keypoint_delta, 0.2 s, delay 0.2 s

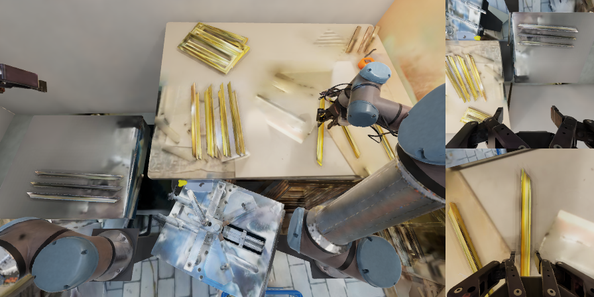R 467 729 433, 0 100 0, -97 0 24, 40. L -440 341 294, 0 89 45, -100 0 -1, 88. Camera 764, 1 92 40, 100 -1 0

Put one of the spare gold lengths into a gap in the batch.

R499514499461501510538501491
